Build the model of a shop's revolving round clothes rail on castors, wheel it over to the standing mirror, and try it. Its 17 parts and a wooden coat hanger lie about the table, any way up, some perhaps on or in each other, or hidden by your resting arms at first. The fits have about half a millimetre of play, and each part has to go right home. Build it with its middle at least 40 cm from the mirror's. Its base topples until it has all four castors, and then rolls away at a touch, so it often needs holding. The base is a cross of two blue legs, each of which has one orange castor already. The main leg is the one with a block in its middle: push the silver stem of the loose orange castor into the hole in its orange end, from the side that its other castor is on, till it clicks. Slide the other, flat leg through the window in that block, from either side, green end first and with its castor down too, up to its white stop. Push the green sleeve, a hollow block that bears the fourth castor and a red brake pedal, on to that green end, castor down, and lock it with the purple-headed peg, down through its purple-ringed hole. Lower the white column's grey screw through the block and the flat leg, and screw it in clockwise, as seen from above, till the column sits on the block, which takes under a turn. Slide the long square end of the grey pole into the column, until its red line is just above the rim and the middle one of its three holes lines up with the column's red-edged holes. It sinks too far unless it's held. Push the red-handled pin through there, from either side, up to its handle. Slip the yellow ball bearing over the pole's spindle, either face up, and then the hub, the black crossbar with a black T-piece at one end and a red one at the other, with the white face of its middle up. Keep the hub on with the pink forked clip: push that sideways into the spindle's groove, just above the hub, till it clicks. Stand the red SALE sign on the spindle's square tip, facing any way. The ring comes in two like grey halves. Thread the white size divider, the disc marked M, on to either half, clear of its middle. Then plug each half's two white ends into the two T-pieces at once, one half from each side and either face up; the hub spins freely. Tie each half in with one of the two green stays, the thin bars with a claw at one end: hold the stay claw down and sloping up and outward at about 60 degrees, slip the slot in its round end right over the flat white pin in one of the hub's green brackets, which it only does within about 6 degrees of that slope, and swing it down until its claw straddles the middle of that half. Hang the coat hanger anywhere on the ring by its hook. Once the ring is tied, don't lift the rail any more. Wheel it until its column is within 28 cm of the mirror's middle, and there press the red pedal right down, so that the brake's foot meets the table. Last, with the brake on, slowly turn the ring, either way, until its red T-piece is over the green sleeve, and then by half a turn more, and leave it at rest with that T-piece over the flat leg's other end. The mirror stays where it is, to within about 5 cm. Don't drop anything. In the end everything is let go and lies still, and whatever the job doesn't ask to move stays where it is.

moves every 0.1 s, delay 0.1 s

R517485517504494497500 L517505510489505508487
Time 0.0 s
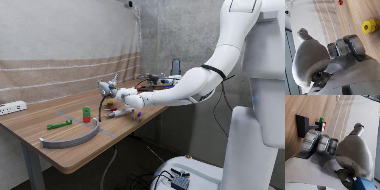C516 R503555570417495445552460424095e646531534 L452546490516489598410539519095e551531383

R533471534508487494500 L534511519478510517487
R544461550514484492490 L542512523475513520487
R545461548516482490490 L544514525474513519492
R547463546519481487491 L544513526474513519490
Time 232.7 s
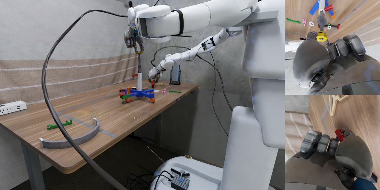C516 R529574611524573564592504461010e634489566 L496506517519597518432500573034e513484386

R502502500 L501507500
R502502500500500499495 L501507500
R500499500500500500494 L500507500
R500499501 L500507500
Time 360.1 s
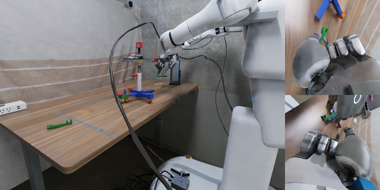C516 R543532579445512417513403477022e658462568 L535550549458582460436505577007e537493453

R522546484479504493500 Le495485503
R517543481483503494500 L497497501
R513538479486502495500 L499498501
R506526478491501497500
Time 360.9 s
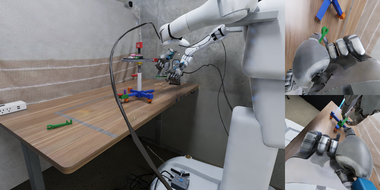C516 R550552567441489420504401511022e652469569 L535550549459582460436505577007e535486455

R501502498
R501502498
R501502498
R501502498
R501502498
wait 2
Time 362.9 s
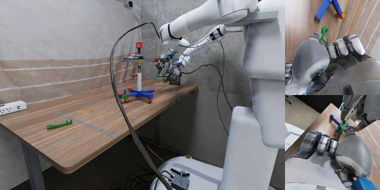C516 R545552558441488420500401515022e649469570 L535550549458581460436505577007e535486455

R493496493
R493496494
R493496493
R495497495e494494501
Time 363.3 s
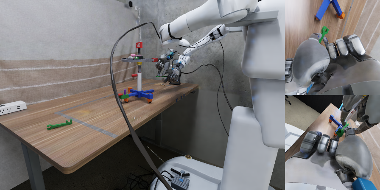C516 R543552556441488420500401515022e649469570 L535550549458581460436505577007e535486455

R497497498e494494501
R499498500
R498498501500499501476
R498498500500499501476
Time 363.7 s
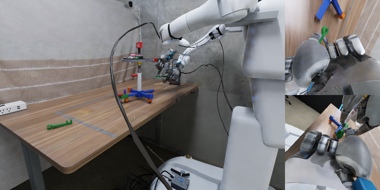C516 R542551555441488420500401515015e648467570 L535550549458581460436505577007e535486455

R499499500500500500494
R499499500500500500494
R499499500500500500494
hold
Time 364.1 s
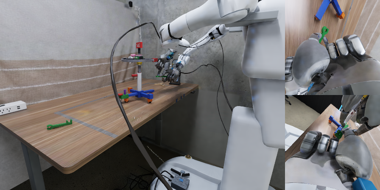C516 R542551555441487420500401515008e647467570 L535550549458581460436505577007e535486455

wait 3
L500500500500500500522
L500500500500500500522
L500500500500500500513
hold
hold
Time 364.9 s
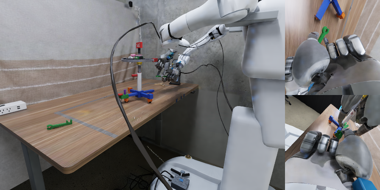C516 R542551555441487420500401515008e647467570 L535550549458581460436505577023e535485455

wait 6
L505488505
L511477509
L515465504501500499500
L514462494501500498500e491460503
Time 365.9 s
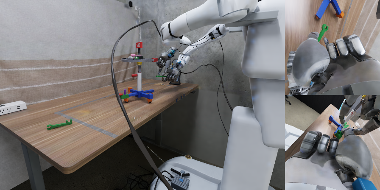C516 R542551555441487420500401515008e647467570 L538545550459582459436506577024e535481456

L511456481502501497500e480443494
L507451470502501498500
R506497510501499500494 L503449461502501498500
R512494520502497501494 L504450455502501496500
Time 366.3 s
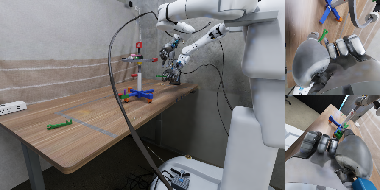C516 R542551555442488419500401515008e647467570 L544529541464585460437509577024e529463453

R511482528505494503494 L499451453502501496500e477448462
R509472529507491504494 L496451453502501497500e479454457
R502456528512485507494e489478501 L491453453502501497500
R498447525516480510494e485474501 L489456453502501496500
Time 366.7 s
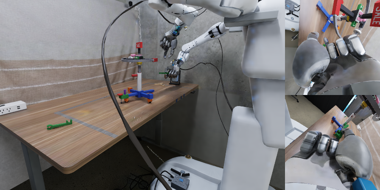C516 R548544564453493412502400507008e646464570 L543511521470587461438513577024e519445437

R491441519519477512494 L484459452502501496500e485475438
R489443514520476513494 L480459452502501497500e490477432
R485445507521476514494 L471460454502500498500
R482448502522477515494 L467463455502500498500
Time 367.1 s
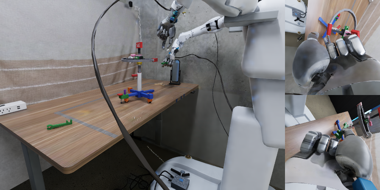C516 R546523571485514402519403483008e641454570 L536496501476589462439517578024e513437411

R479452495523478516494 L461468456
R478455490524478516494 L457472458502500499500e514499428
R476459484524479517494 L452479460e519500435
R473462480524480518494 L446481461501499500500
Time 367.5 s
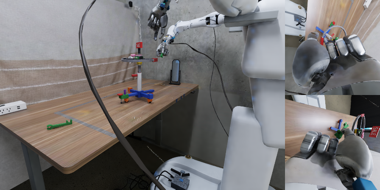C516 R539506570509546412547420463008e639445569 L520485483477590463441517579024e515438384

R471467473525482519494 L443489464
R469470469526484519494e508492498 L441495467
R468474463525485519494e508495499 L439503469499500500500
R466478459523487520494 L439508471499500501500
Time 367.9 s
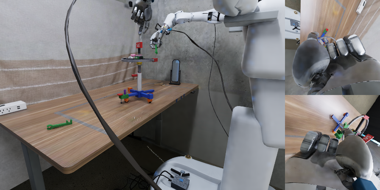C516 R526494561511578439574453452008e641440568 L497480469476590463441517579024e521442368

R468486456521489518494 L440514472499499501500
R469490457519491516494 L440519473499499502500
R474498460515493513494 L442525474499499502500
R478503464512495510494 L445530474498500502500
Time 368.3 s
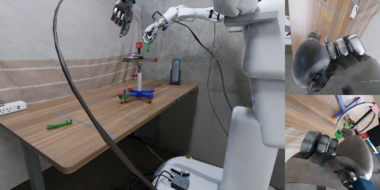C516 R510488544493594468589491455008e640437567 L470486458471588463441514579024e522447364

R485510473508497506494 L468521483
R490513477505498503494 L491510493
R494516485
R497517488e492509502
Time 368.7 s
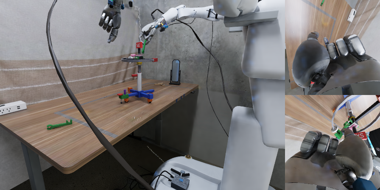C516 R505491537487596476590501456008e636436567 L462491453471587461441515579024e522449364

R499512494e496509503
R500506497
hold
hold
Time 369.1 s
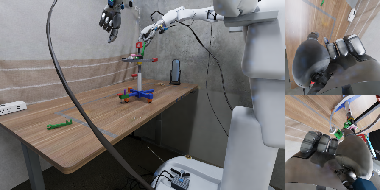C516 R504494534488596476590501457008e634438567 L462491453471587461441515579024e522449364

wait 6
R500501499499500500494
R500501498499501501494
R499502498
R500503497499501500494
R499504496
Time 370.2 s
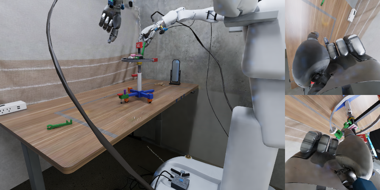C516 R504495534486596475590501455008e634438567 L462491454471587461441515579024e522449364

R499504495
R499505495
R499506495
R499506494
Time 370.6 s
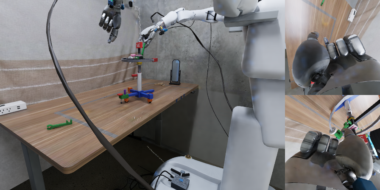C516 R504496534486596475589501455008e634439567 L462491454471587461441515579024e522449364

R500507494
R500507494
R499507495
R499507495
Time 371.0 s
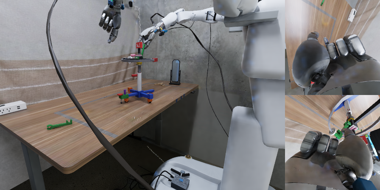C516 R503498532486596475589501455008e632439567 L462491454471587461441515579024e522449364

R500507495
R500508495
R500508494
R500506495
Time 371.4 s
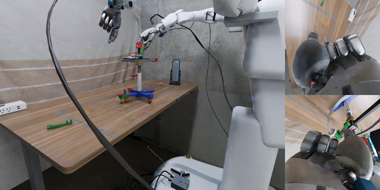C516 R503500532486596475589501455008e632439567 L462491454471587461441515579024e522449364

R501504497
R501503498
R501503498
R501503498
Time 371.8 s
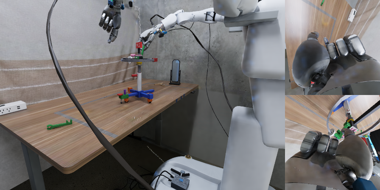C516 R502500531486596475589501455008e631440567 L462492454471587461441515579024e522449364

R501503498
R501502498
R500500500
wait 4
R501502502495500503494
